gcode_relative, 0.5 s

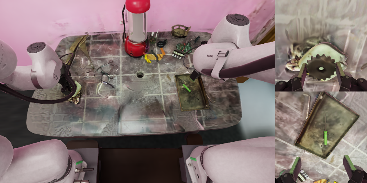R 394 -322 152, 0 0 -100, -60 80 0, 91. L 406 361 29, -2 -1 -100, 99 13 -2, 65. Camera -4 -10 849, 42 -1 -91, -3 -100 -1

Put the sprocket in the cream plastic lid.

T1 G91 G1 X0.0 Y0.0 Z0.0 A0.0 B0.0 C0.0 S90.8
T2 G91 G1 X0.2 Y0.0 Z0.5 A0.0 B0.1 C-0.2 S87.3
